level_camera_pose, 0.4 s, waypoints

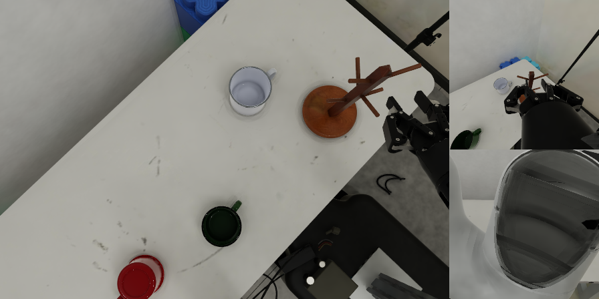R 309 560 168, -15 53 83, 98 -1 19, 47. Camera 914, 0 99 15, 100 0 0
R577640292485553583598499519047

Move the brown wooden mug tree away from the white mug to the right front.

R577640291485553583598499519048
